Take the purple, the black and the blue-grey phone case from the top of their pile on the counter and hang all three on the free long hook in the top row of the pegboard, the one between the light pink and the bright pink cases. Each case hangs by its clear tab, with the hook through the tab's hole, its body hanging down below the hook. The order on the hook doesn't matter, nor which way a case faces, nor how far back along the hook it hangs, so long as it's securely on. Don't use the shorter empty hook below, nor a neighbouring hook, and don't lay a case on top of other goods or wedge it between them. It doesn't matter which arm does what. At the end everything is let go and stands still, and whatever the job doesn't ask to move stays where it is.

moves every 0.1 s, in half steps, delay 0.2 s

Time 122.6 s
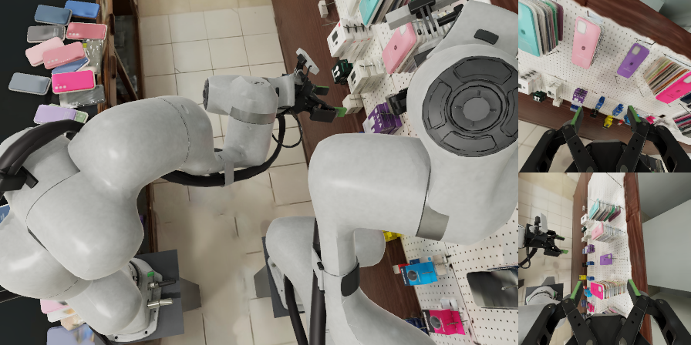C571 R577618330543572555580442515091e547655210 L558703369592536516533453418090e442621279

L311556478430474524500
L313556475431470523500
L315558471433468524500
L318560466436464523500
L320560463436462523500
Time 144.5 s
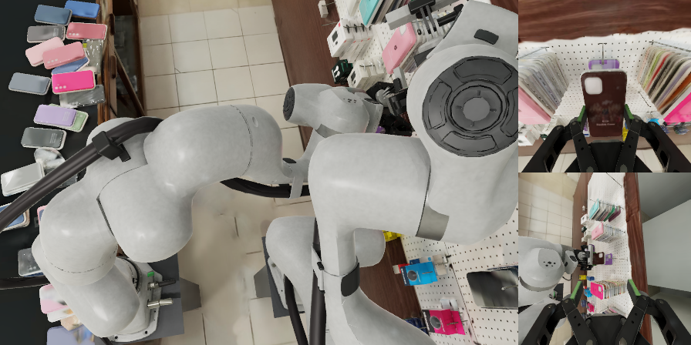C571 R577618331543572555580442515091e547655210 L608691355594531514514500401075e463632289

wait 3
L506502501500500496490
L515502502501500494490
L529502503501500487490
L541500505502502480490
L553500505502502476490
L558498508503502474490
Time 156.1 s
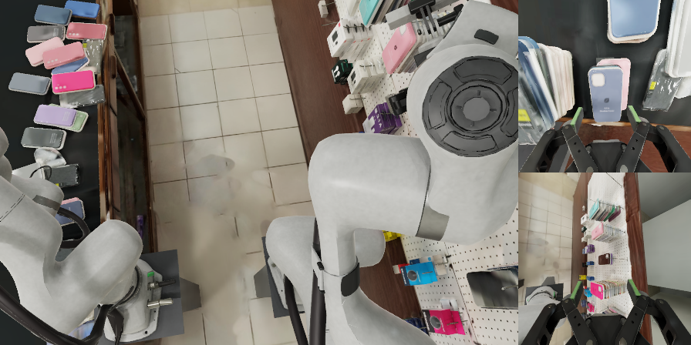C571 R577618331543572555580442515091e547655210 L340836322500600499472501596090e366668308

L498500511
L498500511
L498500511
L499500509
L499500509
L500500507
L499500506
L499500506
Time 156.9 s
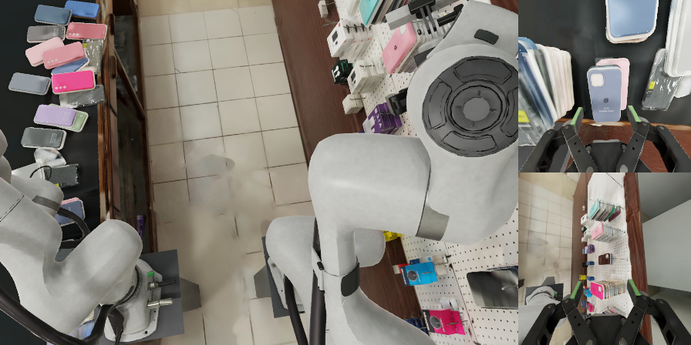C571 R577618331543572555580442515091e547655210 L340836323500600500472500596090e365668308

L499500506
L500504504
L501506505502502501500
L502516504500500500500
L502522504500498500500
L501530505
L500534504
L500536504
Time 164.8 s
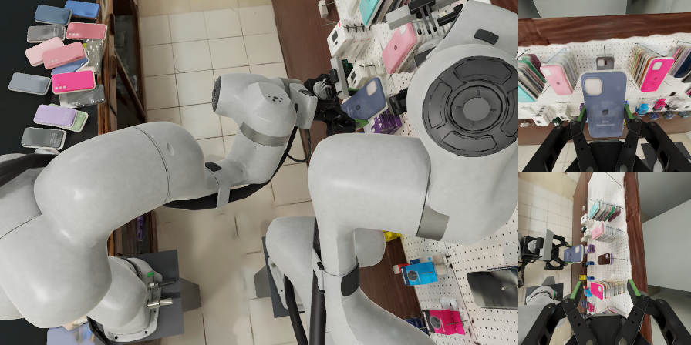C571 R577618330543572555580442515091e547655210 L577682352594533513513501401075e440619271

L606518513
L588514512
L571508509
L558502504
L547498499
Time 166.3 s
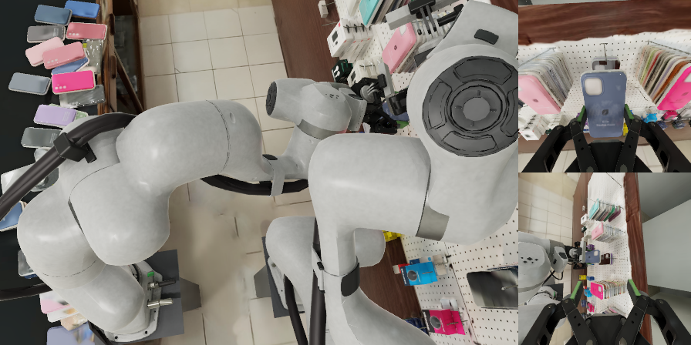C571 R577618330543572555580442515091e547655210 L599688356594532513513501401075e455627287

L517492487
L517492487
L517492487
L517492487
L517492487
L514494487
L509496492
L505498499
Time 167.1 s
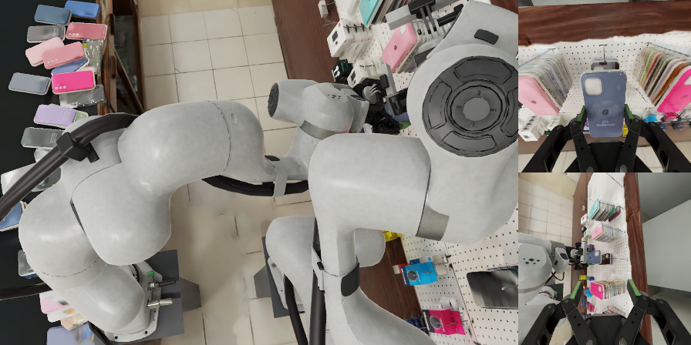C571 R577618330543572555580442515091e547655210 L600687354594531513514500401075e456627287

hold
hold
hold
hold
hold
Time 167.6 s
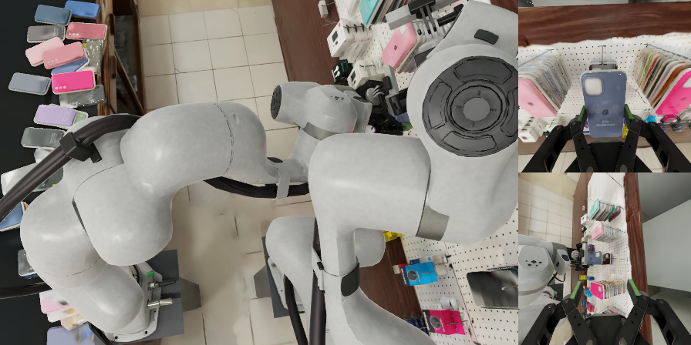C571 R577618330543572555580442515091e547655210 L601687354594531513514500401075e457628287

L502500504
L507502504
L509504505
L511506504
L514506504
L517506503
L517506503
L517508503
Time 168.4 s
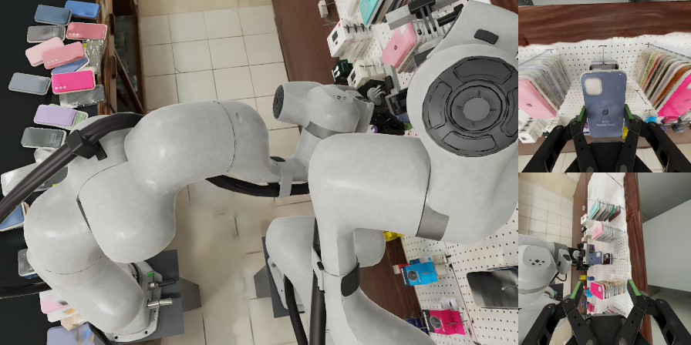C571 R577618330543572555580442515091e547655210 L603688355594530513514500401075e458629288

L514510504
L514510504
L514510504
L514510504
L516506505
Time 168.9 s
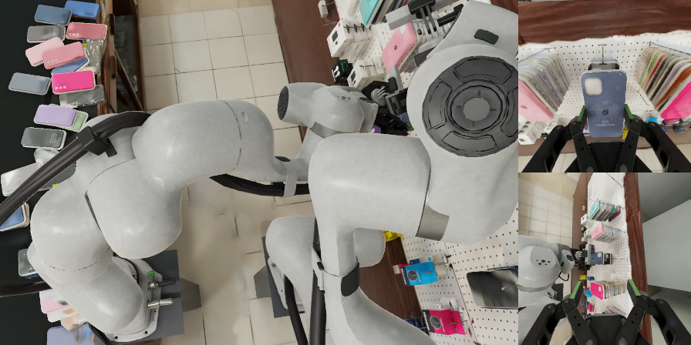C571 R577618330543572555580442515091e547655210 L606690355594531513514500401075e460630290

L518504506
L514502504
L510500503
L505500503
hold
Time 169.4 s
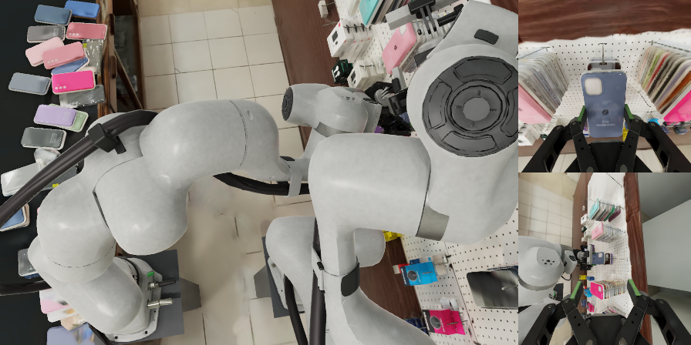C571 R577618330543572555580442515091e547655210 L608691355594530514514500401075e462632291

hold
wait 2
L507500500502502497490
L513500501502502492490
L527502502503500483490
L537500503502500476490
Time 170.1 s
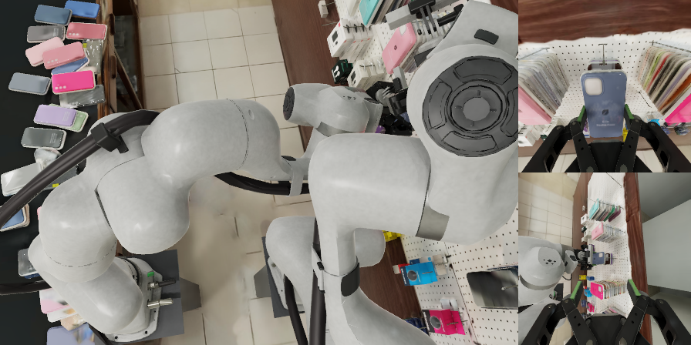C571 R577618330543572555580442515091e547655210 L609691356594530514514501401075e463633292

L544500505503502471490
L546500508502502469490
L541498510503502471490
L536496509503502474490
L526496508501500482490
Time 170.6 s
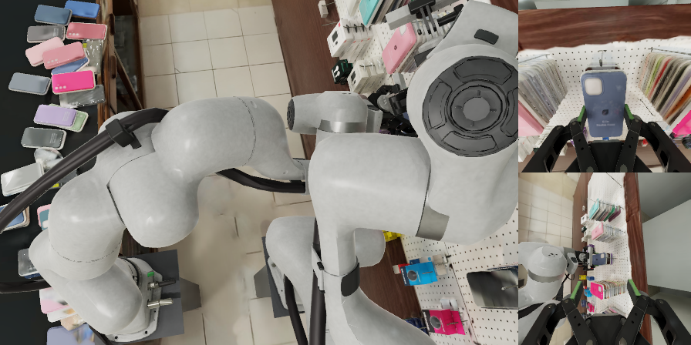C571 R577618330543572555580442515091e547655210 L615691356598516514514500401075e465636294

L515496506500500488490e515508495
L507496504500500493515e511502488
L504496500500500496515
L501496498498500496515
L498494499496500495511
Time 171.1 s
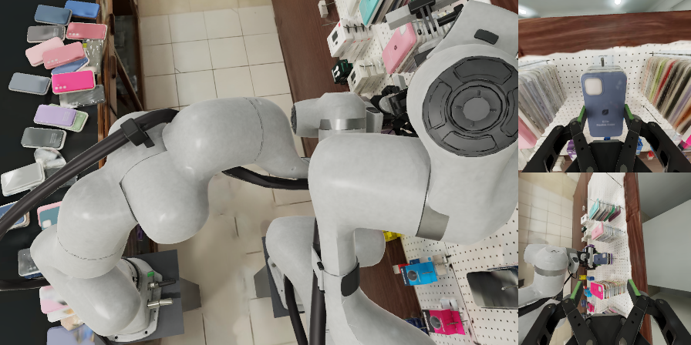C571 R577618330543572555580442515091e547655210 L618692357598510514514502401079e468638295

L497492501496500495500
L496490502496500495500
L497490501496500495500
L497490501496500495500
L497492501496500495500
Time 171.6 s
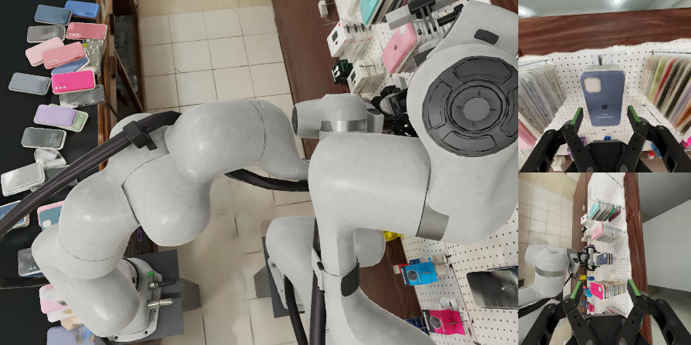C571 R577618330543572555580442515091e547655210 L619692357598510514514502401090e469638295

L497492501496500495500
L497492501496500495500
L497492501496500495500
L488492500496500495500
L479492497496500495500
L449494491
L423496485
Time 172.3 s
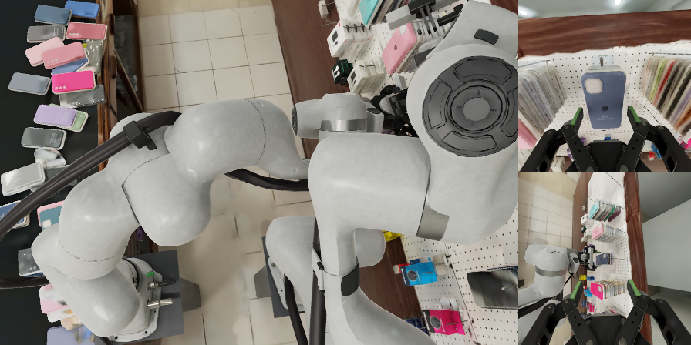C571 R577618330543572555580442515091e547655210 L618691357598509515515501401090e468638294

L384496477497502505500
L353494470497502512500
L343492464496502514500
L341490456495504516500
L359494453496506514500
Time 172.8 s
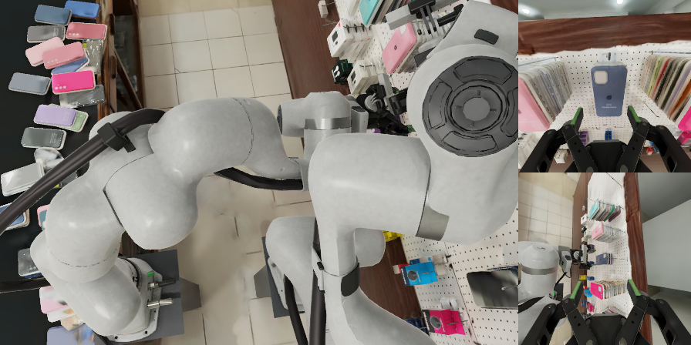C571 R577618330543572555580442515091e547655210 L605692358598512516516501401090e461632291

L377498454496506514500
L404502458497506510500
L427504462497506505500
L449504468496504502500
L462506473496504502500
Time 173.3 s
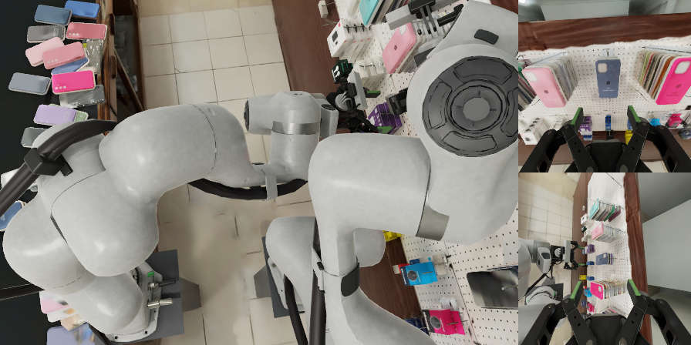C571 R577618330543572555580442515091e547655210 L588690355597519516516501401090e451624282

L471504478
L476502481
L478500482
L480500483
L480500483
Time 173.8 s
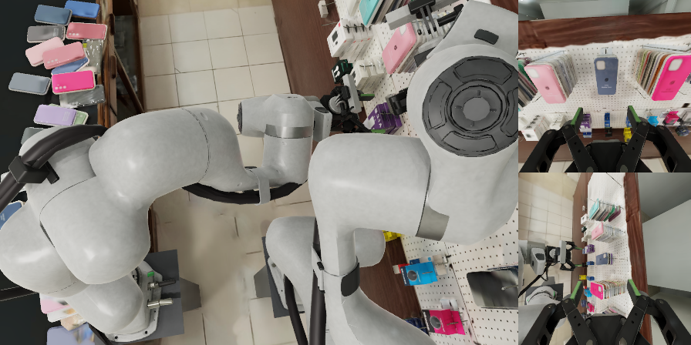C571 R577618330543572555580442515091e547655210 L586691354597520516516501401090e448622280

L480500483
L480500483
L480500483
L480500486
L484498488
L492498491
L497500494
L500500496
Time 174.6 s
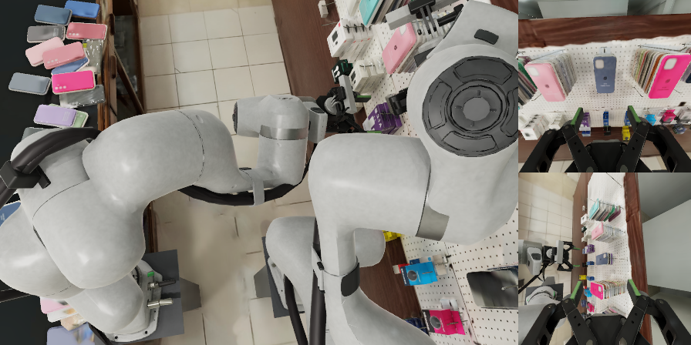C571 R577618330543572555580442515091e547655210 L584691353597520515515500401090e447622279

L502502497
L502502497
hold
hold
hold
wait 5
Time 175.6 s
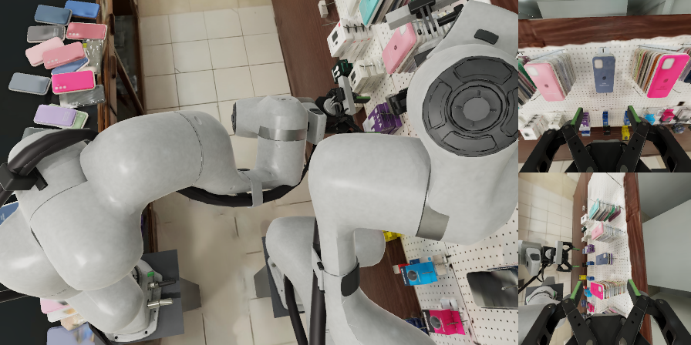C571 R577618330543572555580442515091e547655210 L584691352597520514514500401090e447621278

hold
hold
hold
hold
hold
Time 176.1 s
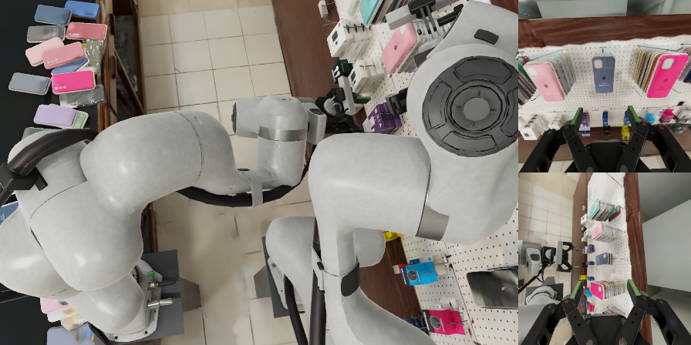C571 R577618330543572555580442515091e547655210 L584691352597520514514500401090e447621278

hold
hold
hold
hold
hold
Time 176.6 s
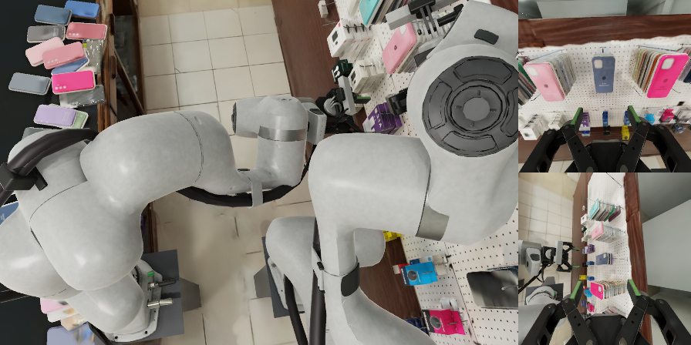C571 R577618330543572555580442515091e547655210 L584691352597520514514500401090e447621278

done
